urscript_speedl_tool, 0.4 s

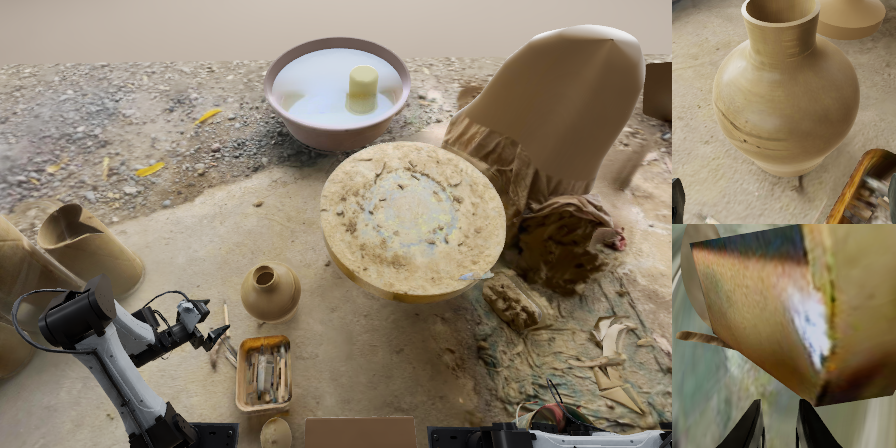R 529 1160 -32, -8 100 0, -10 0 -99, 18. L -348 1019 288, 63 49 61, 70 0 -72, 98. Camera 892, 0 87 50, 100 0 0

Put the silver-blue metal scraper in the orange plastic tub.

speedl(in_tool([0.002, -0.002, -0.138, 0.00, 0.00, 0.00]), a=5) # right
rq_move(207) # right
speedl(in_tool([0.000, 0.000, 0.000, 0.00, 0.00, 0.00]), a=5) # left
rq_move(0) # left
